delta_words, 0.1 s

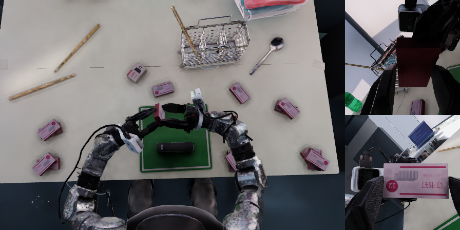R -18 706 151, -98 -13 12, -1 70 72, 68. L -38 705 144, 87 -10 48, 42 65 -63, 36. Camera 863, 1 98 21, 100 -1 0

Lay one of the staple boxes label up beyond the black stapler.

R left 1 down 1 near 1 tipaway 0 close 13 L right 0 tipaway 0 open 18
